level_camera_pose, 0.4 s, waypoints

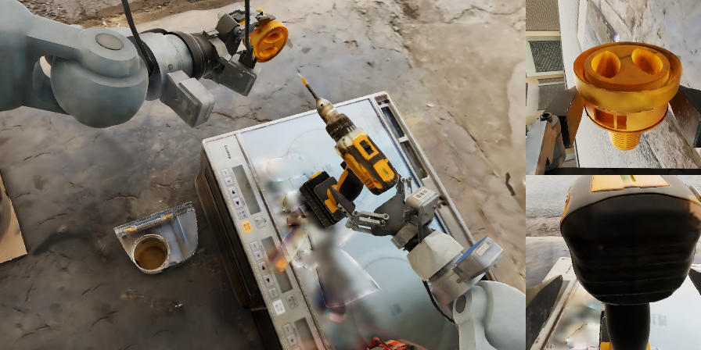R 263 532 233, -54 27 80, 83 2 55, 101. L 91 445 427, 67 34 66, -21 94 -27, 62. Camera 863, 18 91 37, 98 -20 0
R566633308446527580583502555101 L523611357567534566479594473062

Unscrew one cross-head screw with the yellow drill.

R570631302446527580583502555101 L523611357567534566479594473021
